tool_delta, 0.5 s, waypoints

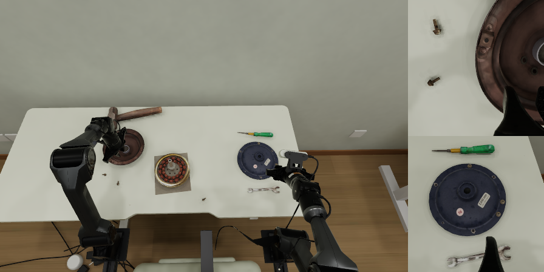R 316 836 341, 6 78 62, 99 1 -11, 57. L -361 958 468, 0 100 -3, 32 3 95, 23. Camera 1048, 1 87 50, 100 -1 0

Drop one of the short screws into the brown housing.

R500500500500500500501 L545405528499500523501
